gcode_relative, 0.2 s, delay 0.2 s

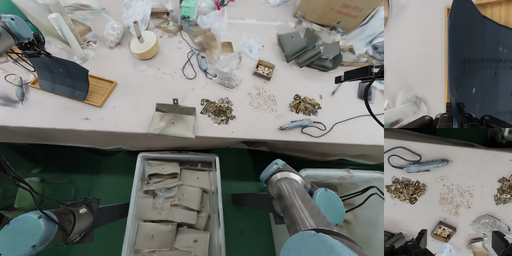R 371 -545 426, 48 -1 -88, 1 100 -1, 88. L 775 676 223, 32 -12 -94, -88 34 -34, 9. Camera 72 2 762, 42 -7 -91, -7 -100 4

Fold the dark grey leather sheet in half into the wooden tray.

T2 G91 G1 X8.3 Y-3.4 Z-8.6 A0.0 B0.0 C0.0 S0.1
